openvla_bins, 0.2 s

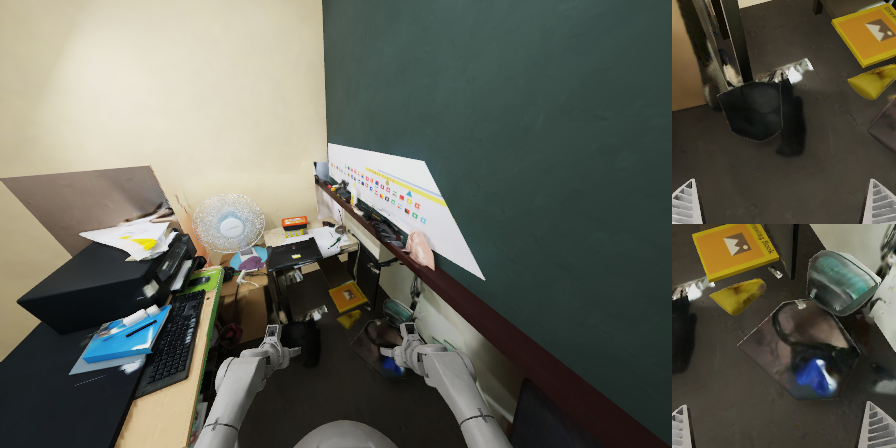R 251 514 778, -1 48 88, 100 -3 3, 119. L -212 517 779, 0 46 89, 100 -3 2, 118. Base. Camera 820, -1 -86 -51

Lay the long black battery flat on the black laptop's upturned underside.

128 128 128 128 128 128 253 128 128 128 128 128 128 251 135 130 127
